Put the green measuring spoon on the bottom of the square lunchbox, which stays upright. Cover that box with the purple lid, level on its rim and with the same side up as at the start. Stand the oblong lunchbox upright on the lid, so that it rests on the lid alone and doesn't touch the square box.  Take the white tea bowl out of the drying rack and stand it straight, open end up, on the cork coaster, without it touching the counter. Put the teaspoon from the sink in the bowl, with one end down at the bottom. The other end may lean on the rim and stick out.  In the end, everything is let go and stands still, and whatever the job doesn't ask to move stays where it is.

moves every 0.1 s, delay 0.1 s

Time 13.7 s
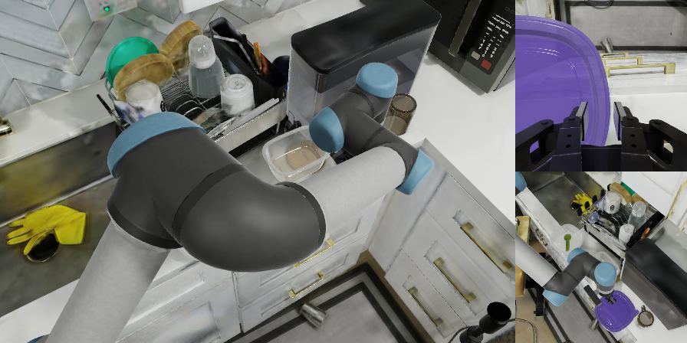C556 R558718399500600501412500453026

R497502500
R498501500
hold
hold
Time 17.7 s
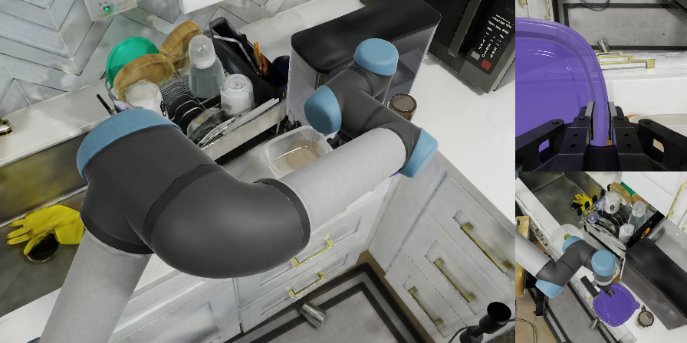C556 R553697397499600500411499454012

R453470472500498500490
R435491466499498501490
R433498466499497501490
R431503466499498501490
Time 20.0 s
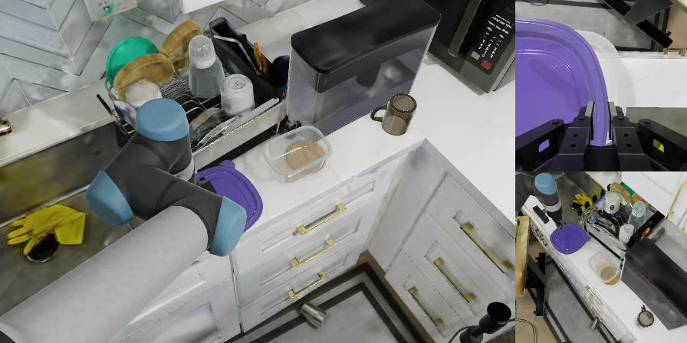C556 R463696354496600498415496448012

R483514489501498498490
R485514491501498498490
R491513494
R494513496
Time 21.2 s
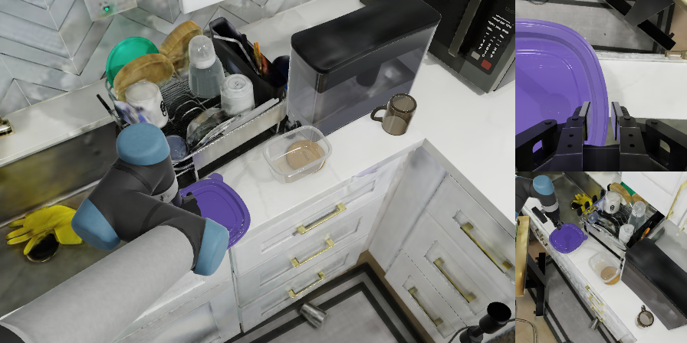C556 R456705350499600499416498446026

hold
hold
hold
hold
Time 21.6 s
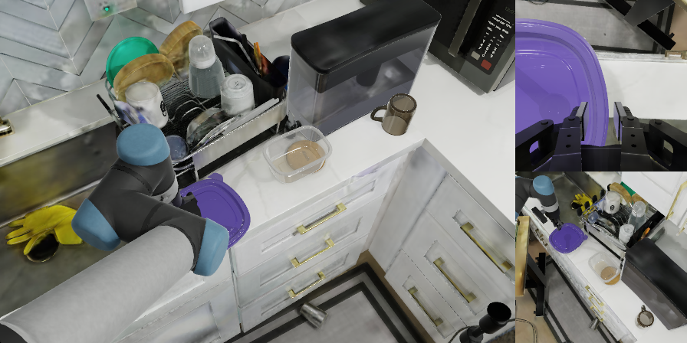C556 R456705350499600499416499446026

R502490501500499500500
R504480502500498500500
R520473510501489500509
R534475518503481499509
R553480528504471499508
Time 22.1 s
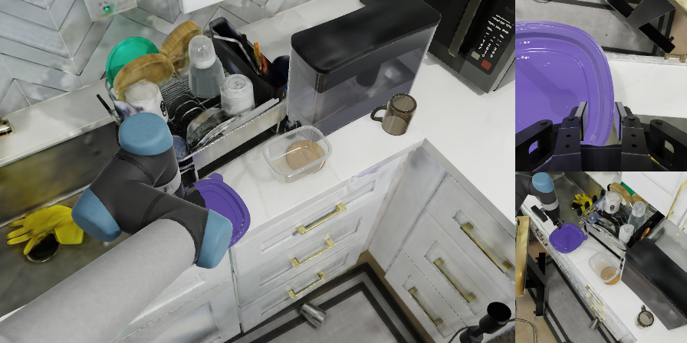C556 R460699352499600499420499440031

R561484532504466499500
R567487535504463499500
R566487534504463498500
R566488534504463498500
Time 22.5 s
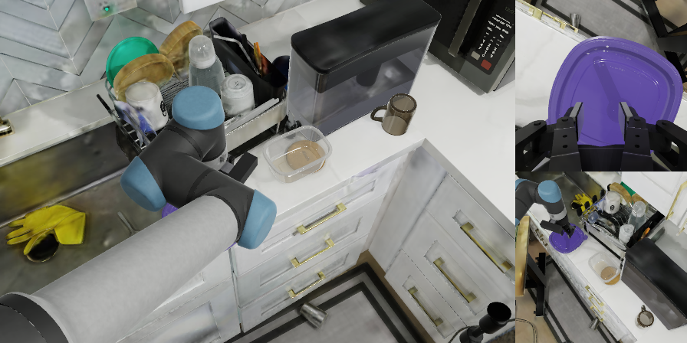C556 R485692365500600505458505409035

R566488534504463498500
R566489534504463499500
R566489534504463499500
R561489532503465499500
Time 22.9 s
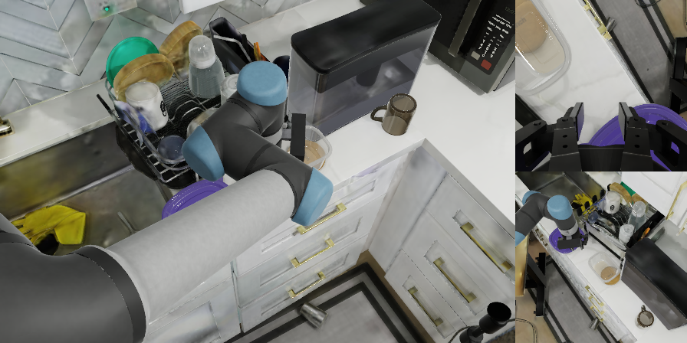C556 R509688378498599510504510401035

R556490529503468499500
R545492523503475499500
R538494519503479499500
R525496513502486500500
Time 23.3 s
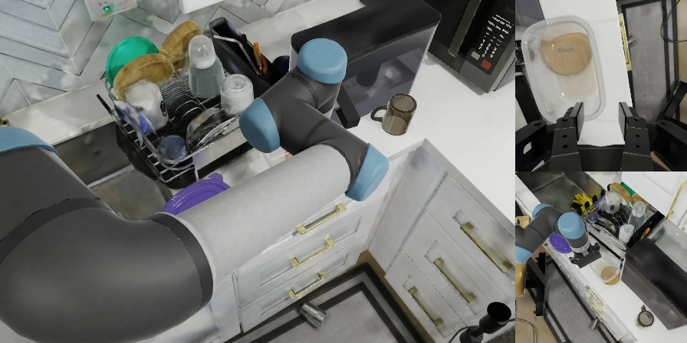C556 R527685387496599513538514409035

R518498509501490500500
R508499504500496500500
R504500502
hold
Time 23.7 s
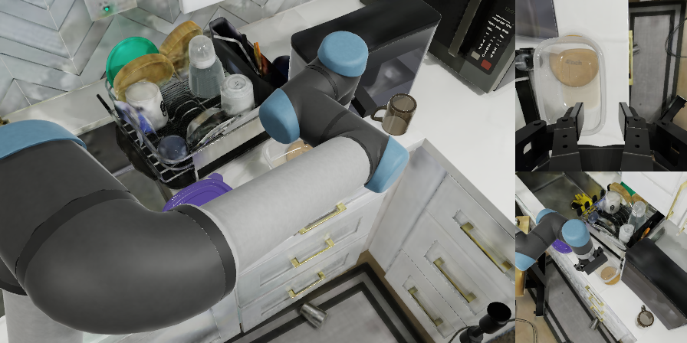C556 R531684389495599514546514412035

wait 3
R500512501500499501500
R500523502
R499537504501498502500
R498542504
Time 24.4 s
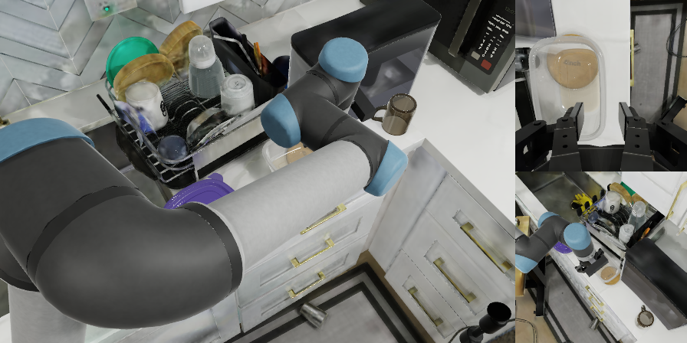C556 R531690390494599514547515413035

R497539504501498501500
R497532503
R497524503
R497522502
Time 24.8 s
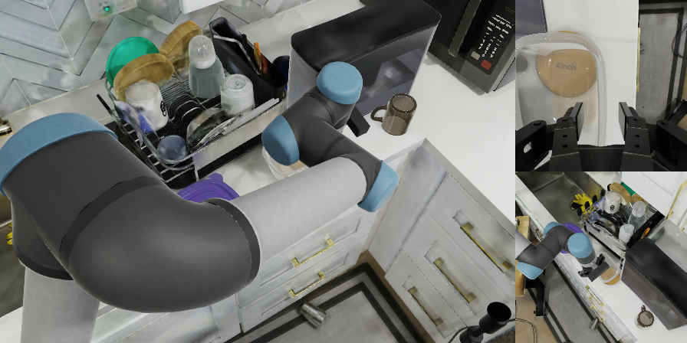C556 R531701391493599515548516414035

R497513501
R498507500
R498502500
R498502500
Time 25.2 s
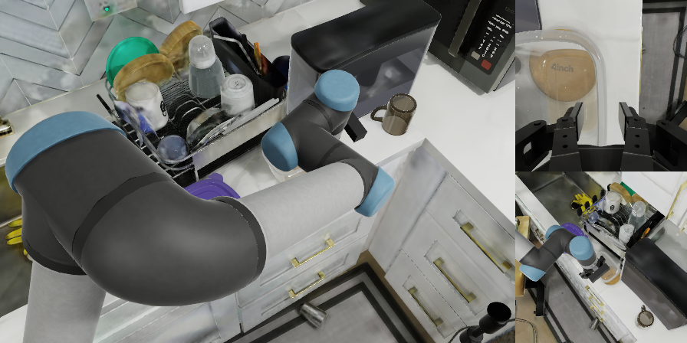C556 R531706392493599515548516414035

R498502500
R498502500
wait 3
R499500500501500501465
R499500500501500501465
R500500499500500500467
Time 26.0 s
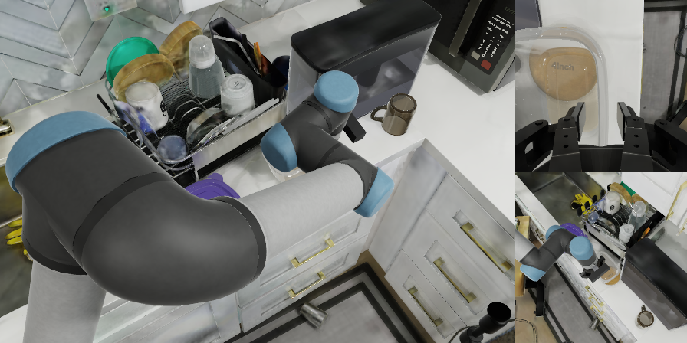C556 R530706392492599515548517414025

R501499499500500499484
R501499500500500500491
R500499500500500500491
R500499500500500500491
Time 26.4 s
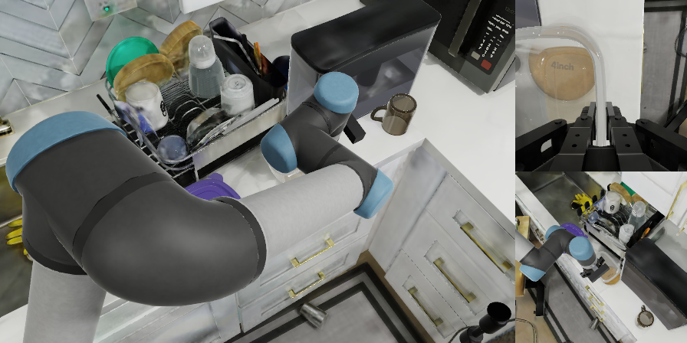C556 R530706392492599515548517414009

hold
hold
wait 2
R498489494
R496479488
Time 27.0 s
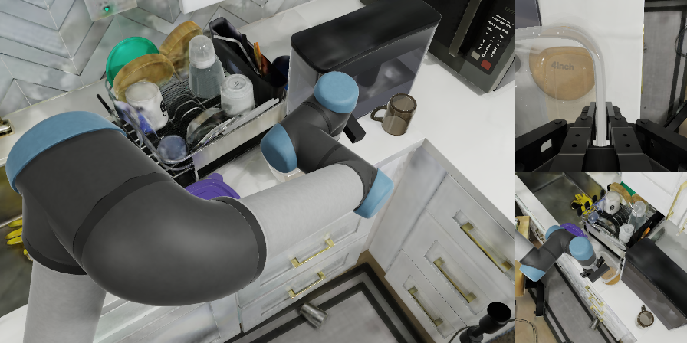C556 R530706392493599515548517414009

R483467478
R472463471
R456464463501500501491
R448468459
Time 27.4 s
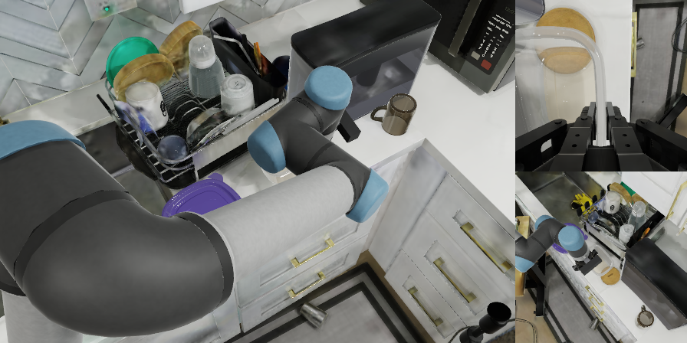C556 R521693382492599515548517414009

R440477455501500502491
R438483454
R437492454502500501491
R437496455
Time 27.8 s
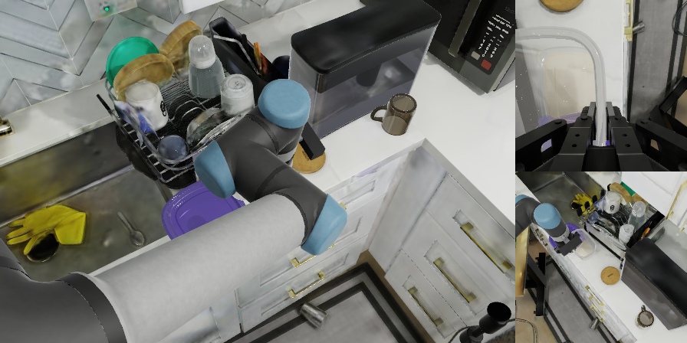C556 R502687367491598516548518414009

R445499461502500501491
R453499467
R468499477
R477499484
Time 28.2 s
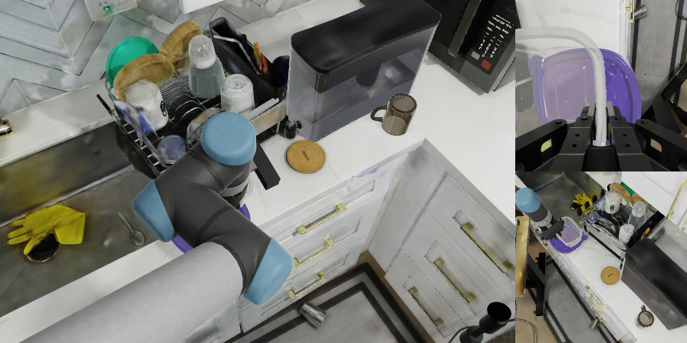C556 R483687353490598518548520414009

R489500493
R495500497
hold
hold
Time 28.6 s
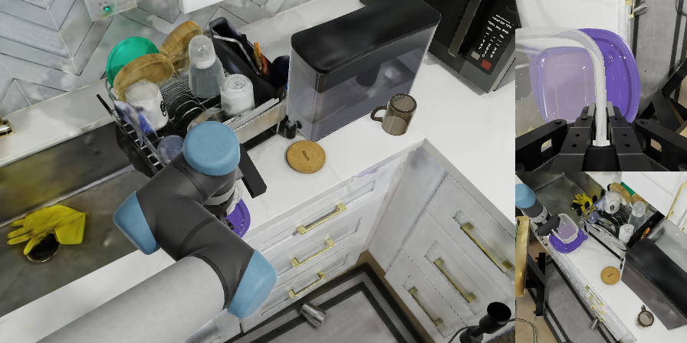C556 R479687350490598518548521414009

R498507501499500501491
R497514501
R498517500498500500491
R499515500
R499512500
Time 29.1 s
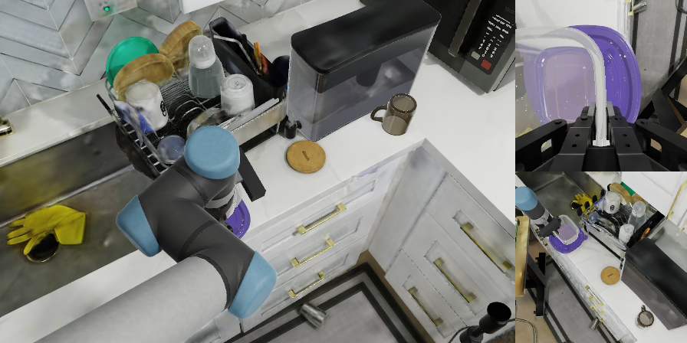C556 R478691350490598516548519414009

R499511500
R499507500
R500504500
R500502500500500501521
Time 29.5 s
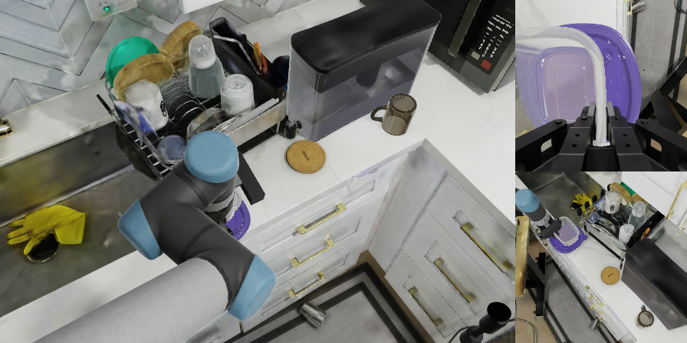C556 R478693350490598516548519414009

R500502500500500501521
R499502500499500501521
R499502500499500500510
hold
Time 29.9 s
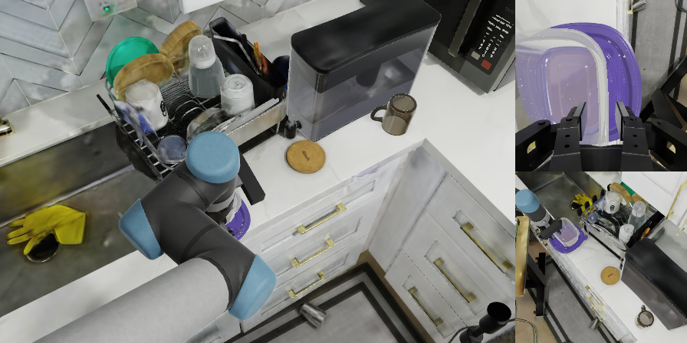C556 R478694350489598516547519414030

hold
hold
hold
R502489499
R503478498
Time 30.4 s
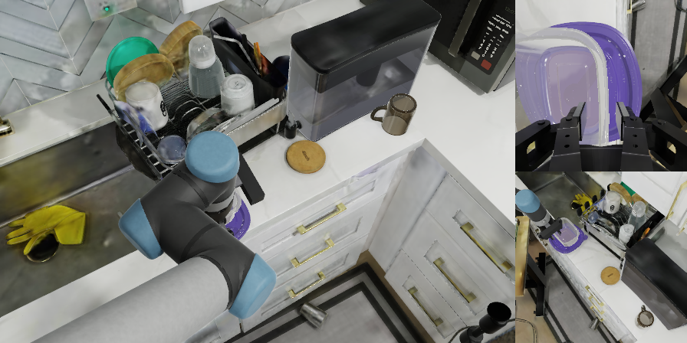C556 R478694350489598515547519414030

R503467512504497495540
R502463527507493491540
R500465551511488484540
R499469564513485481540
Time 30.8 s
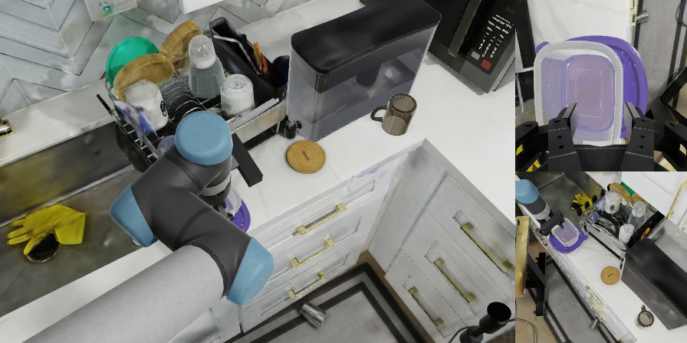C556 R479683356495598520553520418052

R498474574515483478527
R498474574515483478514
R497474574515483478500
R497474575514483478500
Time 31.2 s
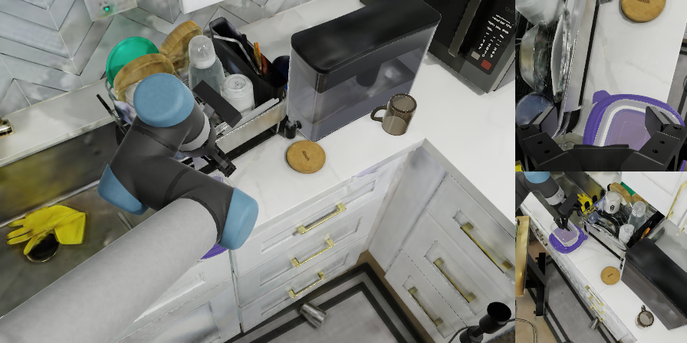C556 R478674382514591539574516434085

R498476573514483479500
R498478571513484480500
R502493561510488485500
R505506554507492489500
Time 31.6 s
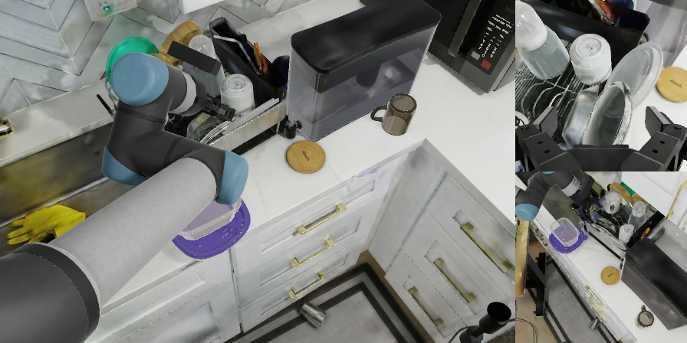C556 R477666408526577558588505453085

R510521543504496495500
R511526537502498497500
R510523525
R507517518
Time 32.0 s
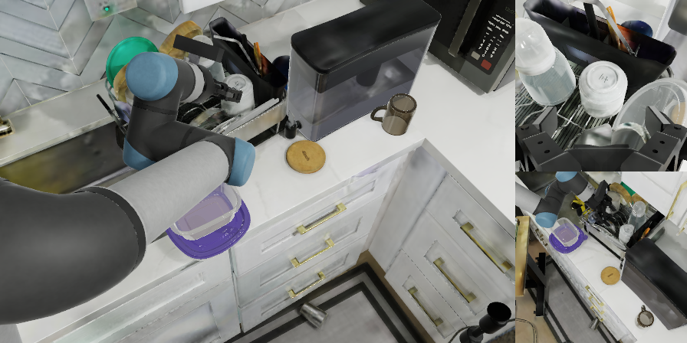C556 R481674424529573563591500458085

R503507508
R502502504
R500498501
R500498501
